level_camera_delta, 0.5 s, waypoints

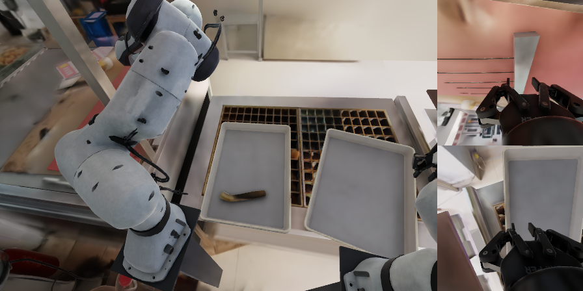R 683 815 394, -7 98 -16, -90 0 44, 42. L -478 619 863, -50 87 1, -2 0 -100, 63. Camera 1012, -10 79 60, 99 13 0

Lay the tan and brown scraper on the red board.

R500500500500500500499 L570472488499500500499
